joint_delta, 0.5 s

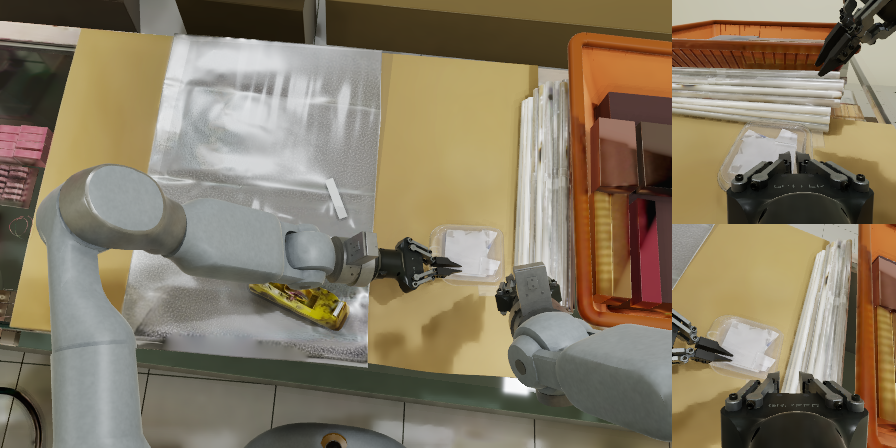R joints -95 -65 31 139 139 8 29, 404 -279 129, 56 -9 -82, 21 -95 25, 22. L joints 154 73 -70 -94 -90 -23 3, 431 -192 43, 15 -89 -43, -99 -17 0, 7. Camera 103 -9 1155, 33 3 -94, 10 -100 0

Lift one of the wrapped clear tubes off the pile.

R502488520490525485513499 L480478504478502498506553
